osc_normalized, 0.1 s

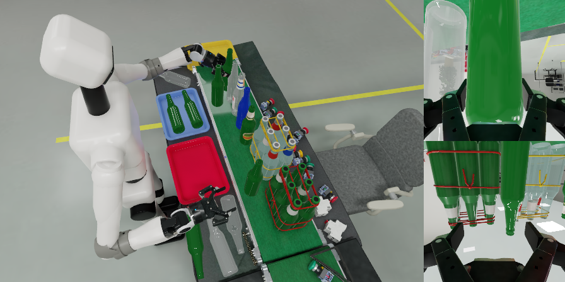R 387 -304 230, 98 20 0, -20 98 0, 88. L 576 398 194, 80 -34 -50, 39 92 0, 67. Camera 227 -661 1215, 13 53 -84, 97 -23 0

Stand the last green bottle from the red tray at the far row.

[0.000, 0.000, 0.000, 0.000, 0.000, 0.000, -1.00, 0.003, -0.001, 0.003, 0.000, 0.000, 0.000, 0.42]
